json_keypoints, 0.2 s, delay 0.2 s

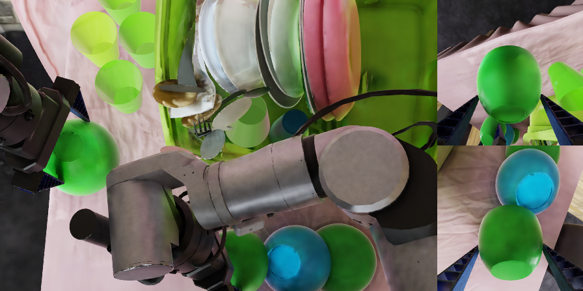R 196 -5 68, -11 -41 -91, -88 -37 28, 98. L 368 231 114, -8 -20 -98, 94 -34 0, 102. Camera 179 6 974, 22 0 -98, -1 -100 0
{"right": {"points": [209.0, 44.0, 177.1, 247.9, 17.3, 51.9, 143.2, -27.0, 84.7]}, "left": {"points": [376.5, 254.1, 231.1, 425.0, 209.6, 113.6, 310.0, 251.4, 114.0]}}

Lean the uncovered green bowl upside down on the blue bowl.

{"right": {"points": [209.1, 44.1, 176.7, 250.3, 18.5, 50.7, 141.1, -27.8, 84.9]}, "left": {"points": [371.3, 254.5, 231.7, 401.3, 215.6, 114.8, 324.5, 244.2, 114.3]}}
